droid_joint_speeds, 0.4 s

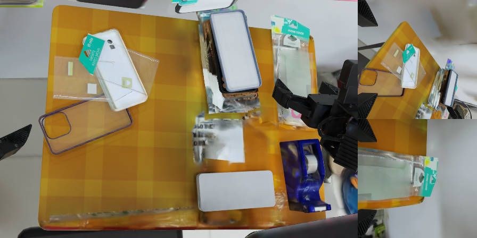R joints -1 -76 38 -119 -85 9 -38, 419 -339 14, 66 -2 -76, -4 -100 -1, 103. L joints 46 57 31 -134 37 28 -37, 344 245 139, 45 -65 -62, -82 -57 0, 103. Camera 154 194 903, 19 -27 -94, -6 -96 27

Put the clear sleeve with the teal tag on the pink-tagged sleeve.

[0.01, -0.07, -0.02, -0.06, -0.05, -0.02, -0.02, 0.00, 0.00, 0.00, 0.00, 0.00, 0.00, 0.00, 0.00, 0.00]
